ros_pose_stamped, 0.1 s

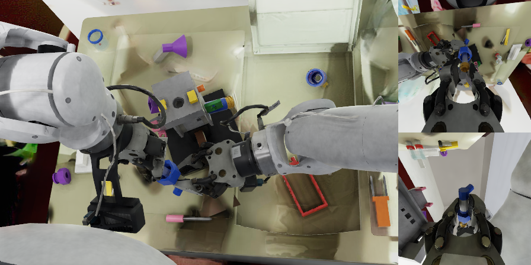R 258 15 144, -27 94 -21, -96 -26 5, 19. L 262 30 245, -3 -12 -99, 1 99 -13, 19. Camera 105 -205 847, 31 25 -92, 11 -97 -23
right_pose: {position: {x: 0.2580, y: 0.0149, z: 0.1439}, orientation: {x: -0.607, y: 0.483, z: 0.513, w: 0.366}}
right_gripper: {position: 0.0195}
left_pose: {position: {x: 0.2618, y: 0.0302, z: 0.2452}, orientation: {x: -0.003, y: -0.998, z: 0.063, w: 0.014}}
left_gripper: {position: 0.0193}

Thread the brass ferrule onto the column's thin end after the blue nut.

right_pose: {position: {x: 0.2586, y: 0.0151, z: 0.1434}, orientation: {x: -0.607, y: 0.485, z: 0.513, w: 0.366}}
right_gripper: {position: 0.0000}
left_pose: {position: {x: 0.2608, y: 0.0298, z: 0.2428}, orientation: {x: -0.003, y: -0.998, z: 0.062, w: 0.014}}
left_gripper: {position: 0.0000}
